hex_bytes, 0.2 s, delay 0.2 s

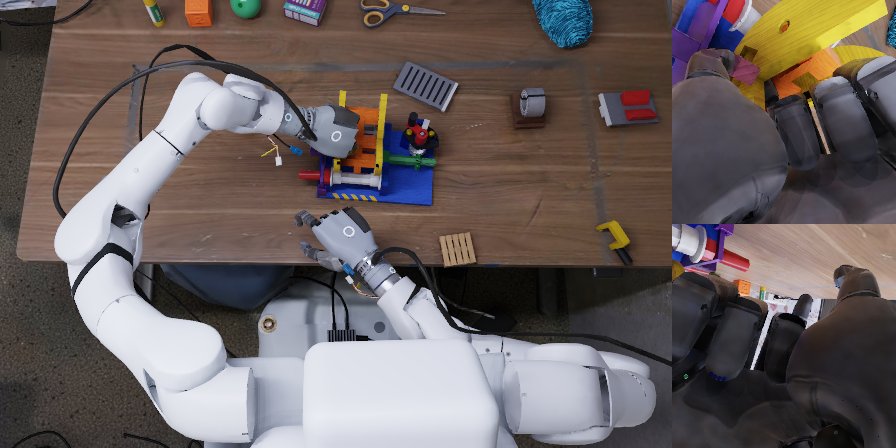R -64 1170 338, -51 80 30, 14 43 -89, 29, tips -57 -149 230, -55 -185 229, -25 -142 130, -7 -151 124, 12 -154 121. L -2 1150 536, 5 81 58, 100 0 -9, 28, tips -53 147 226, -54 185 227, -20 146 129, -1 148 123, 18 153 118. Camera 1279, 0 96 29, 100 0 0

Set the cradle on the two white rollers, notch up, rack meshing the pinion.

800800800800800800AB68008008008008008008008008008008008008008008007ED7FF827800800800FFF800800800800800800800800800800800800800800800
